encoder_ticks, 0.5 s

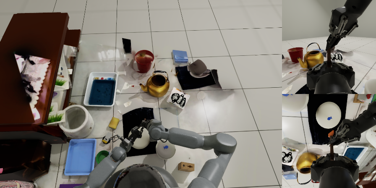R joints 5 49 -56 114 -60 13 -66, 493 -42 355, 52 19 -83, -12 98 15, 12. L joints 60 -63 10 -97 -20 1 -2, 490 -41 304, 77 -60 -21, -62 -79 0, 12. Camera 66 -1 1542, 48 -2 -88, -4 -100 0
2106,2601,1416,3346,1367,2192,1293,12,2728,1333,2164,948,1819,2059,2024,12

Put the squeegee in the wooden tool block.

2106,2602,1416,3347,1367,2192,1290,30,2729,1333,2164,949,1821,2061,2023,0
